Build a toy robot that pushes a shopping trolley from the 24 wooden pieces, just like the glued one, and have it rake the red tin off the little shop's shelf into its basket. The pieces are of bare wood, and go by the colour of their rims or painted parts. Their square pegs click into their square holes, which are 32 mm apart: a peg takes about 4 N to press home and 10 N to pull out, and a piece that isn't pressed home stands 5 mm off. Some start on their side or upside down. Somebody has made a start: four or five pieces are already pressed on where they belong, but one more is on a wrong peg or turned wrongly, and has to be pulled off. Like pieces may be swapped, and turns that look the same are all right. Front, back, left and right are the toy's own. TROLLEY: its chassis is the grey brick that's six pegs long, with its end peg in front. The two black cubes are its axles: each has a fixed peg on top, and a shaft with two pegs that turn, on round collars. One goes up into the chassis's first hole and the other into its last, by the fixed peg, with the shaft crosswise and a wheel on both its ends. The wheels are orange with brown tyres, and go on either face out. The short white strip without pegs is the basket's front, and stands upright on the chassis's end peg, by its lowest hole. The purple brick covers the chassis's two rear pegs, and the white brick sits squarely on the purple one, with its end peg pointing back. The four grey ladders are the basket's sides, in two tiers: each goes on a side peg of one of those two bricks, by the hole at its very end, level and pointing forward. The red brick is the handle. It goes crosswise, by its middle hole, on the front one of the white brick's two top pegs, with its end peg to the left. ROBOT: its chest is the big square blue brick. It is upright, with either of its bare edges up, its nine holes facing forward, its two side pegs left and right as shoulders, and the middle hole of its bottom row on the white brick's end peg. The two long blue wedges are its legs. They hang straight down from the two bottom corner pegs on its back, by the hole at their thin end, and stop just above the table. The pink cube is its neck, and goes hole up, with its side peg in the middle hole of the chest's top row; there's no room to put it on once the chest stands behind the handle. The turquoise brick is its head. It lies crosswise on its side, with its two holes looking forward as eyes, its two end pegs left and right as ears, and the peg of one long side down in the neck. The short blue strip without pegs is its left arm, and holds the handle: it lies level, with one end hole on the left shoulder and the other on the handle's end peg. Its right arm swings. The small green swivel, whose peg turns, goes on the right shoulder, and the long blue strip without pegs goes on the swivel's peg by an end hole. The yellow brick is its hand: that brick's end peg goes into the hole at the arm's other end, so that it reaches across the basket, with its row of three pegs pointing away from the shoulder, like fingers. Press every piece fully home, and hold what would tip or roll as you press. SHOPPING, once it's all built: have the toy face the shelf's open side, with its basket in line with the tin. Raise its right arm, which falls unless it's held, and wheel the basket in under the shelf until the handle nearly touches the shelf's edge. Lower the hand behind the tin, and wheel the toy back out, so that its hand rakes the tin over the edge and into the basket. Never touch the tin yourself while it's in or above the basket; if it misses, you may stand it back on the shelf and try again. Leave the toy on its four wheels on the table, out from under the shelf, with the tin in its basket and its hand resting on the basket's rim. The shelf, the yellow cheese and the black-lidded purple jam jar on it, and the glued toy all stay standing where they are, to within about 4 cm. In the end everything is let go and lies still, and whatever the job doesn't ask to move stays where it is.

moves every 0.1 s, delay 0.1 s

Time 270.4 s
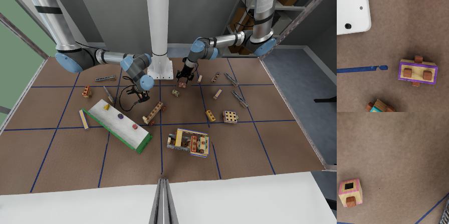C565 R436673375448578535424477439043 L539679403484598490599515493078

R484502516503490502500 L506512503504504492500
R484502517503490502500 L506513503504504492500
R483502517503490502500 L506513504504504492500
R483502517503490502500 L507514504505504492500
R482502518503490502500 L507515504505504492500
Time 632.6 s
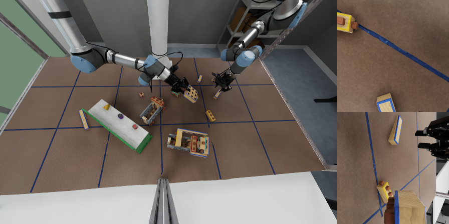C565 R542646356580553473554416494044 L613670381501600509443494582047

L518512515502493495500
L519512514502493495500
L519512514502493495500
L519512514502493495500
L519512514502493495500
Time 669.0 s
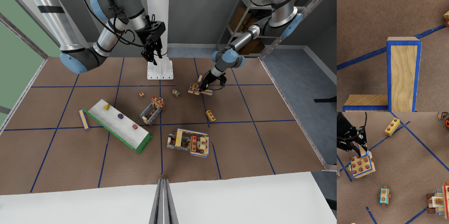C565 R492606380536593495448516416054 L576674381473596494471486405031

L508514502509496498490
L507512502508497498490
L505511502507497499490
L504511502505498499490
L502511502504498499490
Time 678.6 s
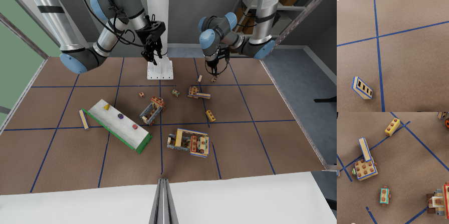C565 R492606380536593495448516416054 L600642399560580507490516402042

L511498515494514482500
L509499512494513485500
L510500513494515485500
L510501514493516485500
L509502513494515487500
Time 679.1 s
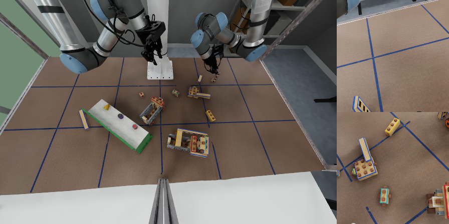C565 R492606380536593495448516416054 L603641404574567492478513403042

L510503514493517487500
L510504514493518487500
L509504513494517489500
L509506513494519490500
L509507514494520491500
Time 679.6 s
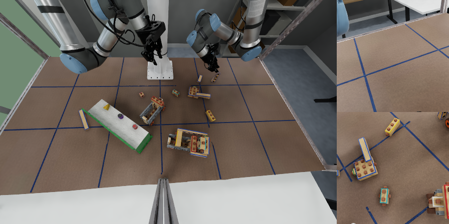C565 R492606380536593495448516416054 L606643408578557476465510407042

L508507513494519492500
L508508514494520493500
L508509514494521493500
L508509513495520494500
L508510514495521495500
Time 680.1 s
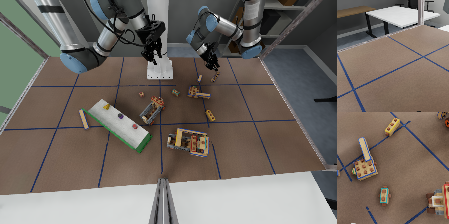C565 R492606380536593495448516416054 L609645412576549457447509416042

L508511514495521496500
L507511514496521496500
L507512514496521497500
L507513514497522498500
L507514514497522498500
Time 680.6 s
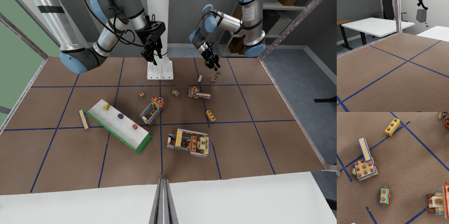C565 R492606380536593495448516416054 L611648417567543440431508428042

L507515515498522499500
L507516515498522500500
L507516515499522500500
L505513512499517500500
L505513512499517501500
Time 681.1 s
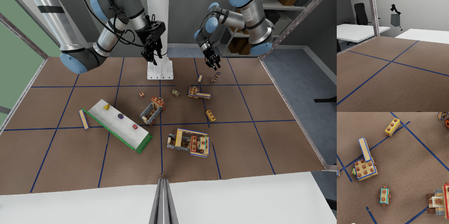C565 R492606380536593495448516416054 L614653421553541426417507445042

L505514512500517501500
L506515513500518501500
L505514512500516501500
L505515512501516502500
L506515513501516502500
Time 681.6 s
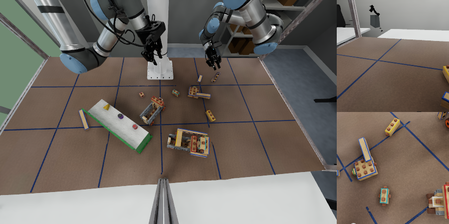C565 R492606380536593495448516416054 L615657425539541418409506460042

L506516514501517502500
L506516513501516502500
L506517513502516502500
L506517514502516502500
L506518514502516502500
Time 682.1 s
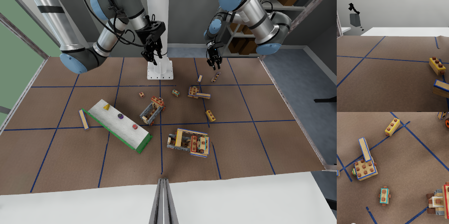C565 R492606380536593495448516416054 L617661429525543413403505475042

L506518515502516503500
L505514512502513502500
L505515512502512502500
L505515512503512502500
L506517513503512502500
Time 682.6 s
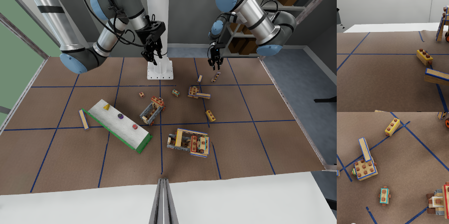C565 R492606380536593495448516416054 L619666433511545412401504489042

L506518514503513503500
L506517513503513503500
L507517514503511502500
L507517514502509502500
L507517514502507501500
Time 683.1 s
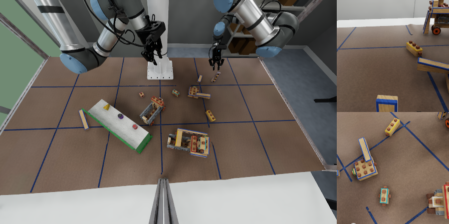C565 R492606380536593495448516416054 L621671437499548412400501501042

L507516514502506501500
L507516513501505501500
L506514512501505501500
L505513511501504501500
L504512510501504501500
